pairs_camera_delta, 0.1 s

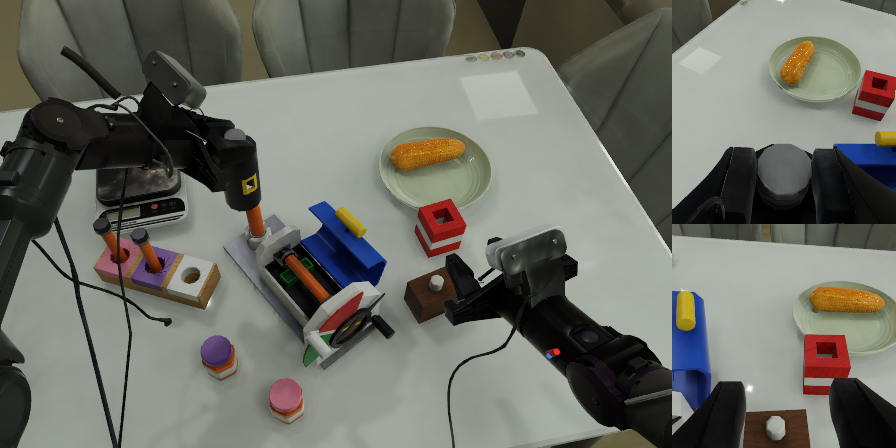R 168 40 659, -35 -44 83, 92 -31 23, 41. L -128 -104 682, 66 -13 74, 62 65 -44, 26. Camera 743, 0 -58 -82

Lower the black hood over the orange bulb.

R: position x=+0 y=+0 z=+0 rotation rx=+0.0 ry=+0.0 rz=-0.1 grip=+1 | L: position x=+3 y=+4 z=+13 rotation rx=-0.2 ry=+1.9 rz=-1.9 grip=-26
